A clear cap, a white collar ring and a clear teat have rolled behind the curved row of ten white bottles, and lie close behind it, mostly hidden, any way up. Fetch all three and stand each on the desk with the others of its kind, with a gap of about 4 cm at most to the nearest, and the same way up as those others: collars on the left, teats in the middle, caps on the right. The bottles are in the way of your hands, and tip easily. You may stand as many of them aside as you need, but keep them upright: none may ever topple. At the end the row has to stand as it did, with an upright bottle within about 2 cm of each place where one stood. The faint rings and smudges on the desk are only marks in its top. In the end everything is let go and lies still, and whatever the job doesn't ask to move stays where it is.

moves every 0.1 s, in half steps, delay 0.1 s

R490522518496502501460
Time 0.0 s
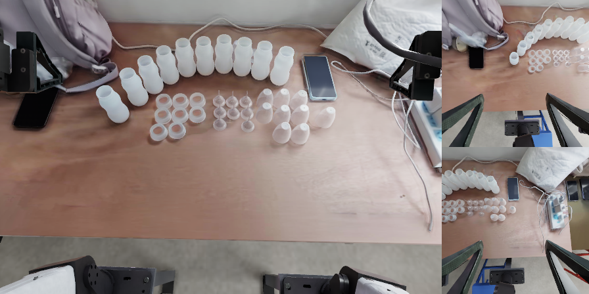C564 R568559307506586551600496496098 L430565312504589545600498493098

R477542534494504500460
R479544535494504500469
R477544541496508501488
R473536552500508500494
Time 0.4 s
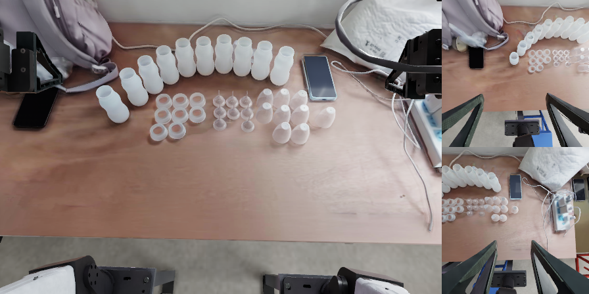C564 R564566313506587549600495496048 L430565312504589545600498493098

R464540561502508501500
R477534543500510500500
R478532543502510501500
R475526553506508500500
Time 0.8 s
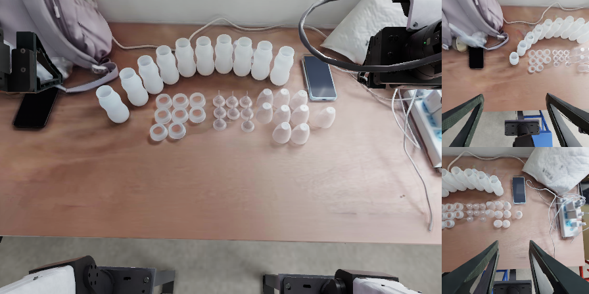C564 R559571322507586550600495495048 L430565312504589545600498493098

R466534567506506500500
R472534550
R472532550504506501500
R469528557508506501500
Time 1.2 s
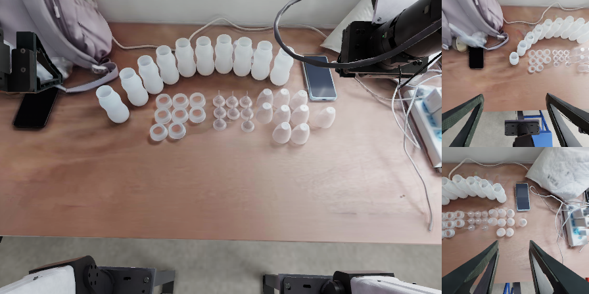C564 R554576331507585553600496494048 L430565312504589545600498493098

R464532568508504501500
R471532551
R473526554506504502500
R469510565514504503500
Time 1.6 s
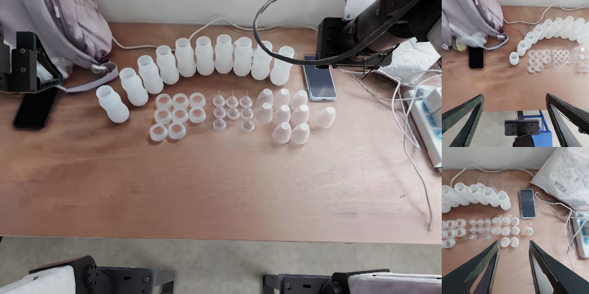C564 R549581341507583555600496493048 L430565312504589545600498493098

R463506576516504502500
R468504561512504502500
R469502565512504502500
R466498573516506502500
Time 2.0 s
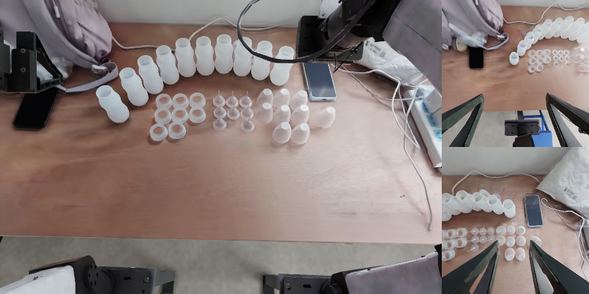C564 R544586350506581558600497493048 L430565312504589545600498493098

R458502583516504502500
R467504563512504502500
R469504565512504502500
R466500573516506503500
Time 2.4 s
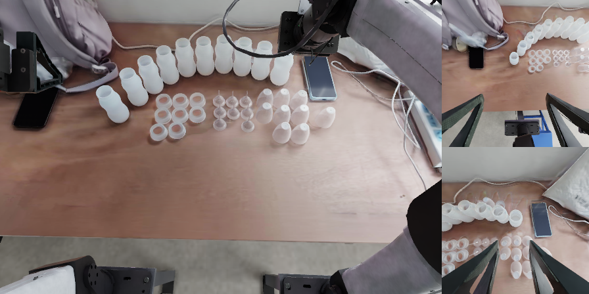C564 R539591360507579561600498492048 L430565312504589545600498493098

R456504582516504503500
R465506564512504502500
R465508564512504502500
R466502567514504503500
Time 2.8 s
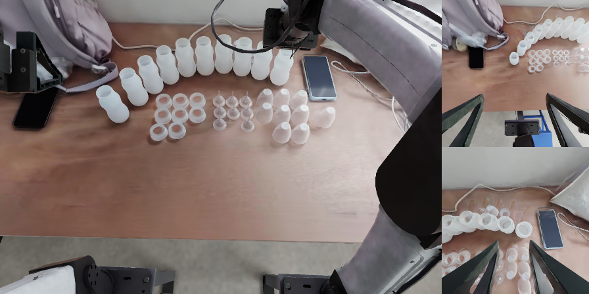C564 R533595369506577564600499492048 L430565312504589545600498493098

R465500568514504503500
R469502559512504502500
R477494543512504502500
R485494531508502503500
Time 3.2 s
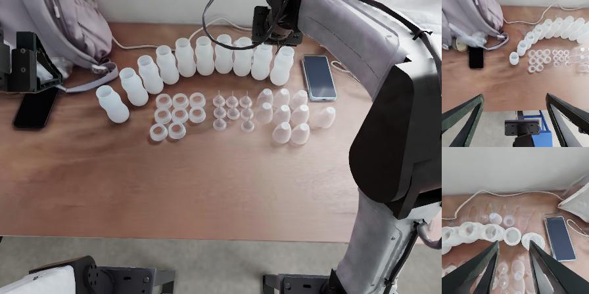C564 R529600378507575566600499491048 L430565312504589545600498493098

R490496524506502502500
R491500525
R493506521504502501500
R493504521
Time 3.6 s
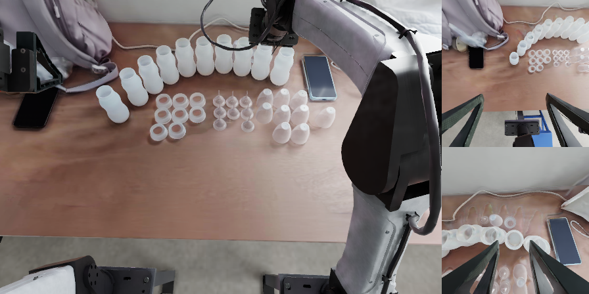C564 R528602379507575566600499491048 L430565312504589545600498493098

R493500521504502501500
R493498521
R493500521503502503500
R493496519
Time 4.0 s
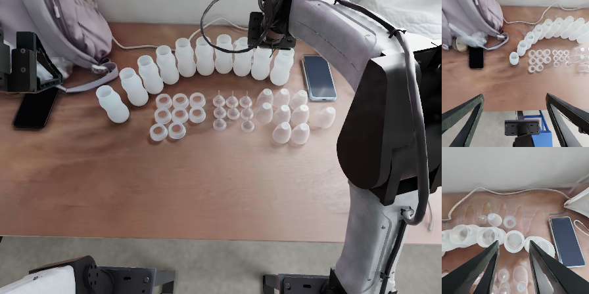C564 R528605380507576565600499491048 L430565312504589545600498493098

R494490517506502502500
R495486515506500502500
R495484513506500502500
R495484513506500502500
R495484513506500502500
